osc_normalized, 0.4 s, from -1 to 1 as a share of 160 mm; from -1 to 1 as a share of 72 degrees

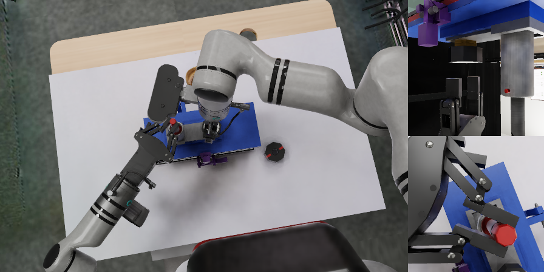R 323 -13 179, -1 0 -100, 93 -36 -1, 50. L 319 72 241, 70 -71 0, 71 70 0, 13. Camera 155 35 984, 18 -3 -98, -17 -98 0

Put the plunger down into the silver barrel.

[0.000, 0.000, 0.000, 0.000, 0.000, 0.000, -0.55, -0.001, -0.003, -0.051, 0.000, 0.000, 0.000, 1.00]
